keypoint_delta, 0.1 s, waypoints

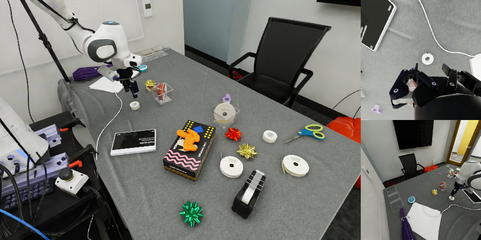R -287 523 779, 0 100 0, -67 0 74, 80. Camera 611, -4 68 73, 100 5 0

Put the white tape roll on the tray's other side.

R500535500500500500500500500
